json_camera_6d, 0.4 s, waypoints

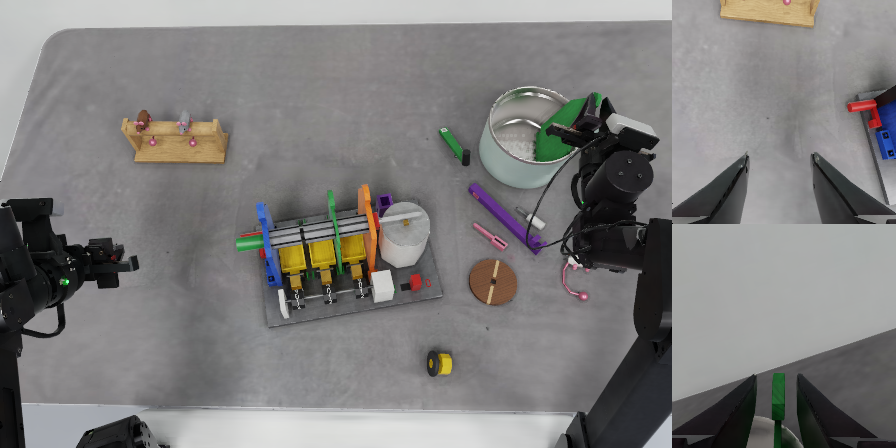R 412 -191 850, 16 -90 40, 95 25 18, 22. L -305 38 709, 13 -21 97, 99 -6 -14, 33. Camera 866, -3 -41 -91
{"right": {"position": [0.412, -0.191, 0.850], "rotation": [0.258, -0.357, -0.898, 0.953, 0.246, 0.177], "gripper": 0.022}, "left": {"position": [-0.305, 0.038, 0.709], "rotation": [-0.088, -0.976, -0.199, 0.988, -0.060, -0.142], "gripper": 0.033}}

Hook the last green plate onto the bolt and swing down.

{"right": {"position": [0.413, -0.189, 0.854], "rotation": [0.260, -0.363, -0.895, 0.951, 0.255, 0.173], "gripper": 0.000}, "left": {"position": [-0.306, 0.038, 0.709], "rotation": [-0.087, -0.976, -0.199, 0.988, -0.060, -0.141], "gripper": 0.034}}
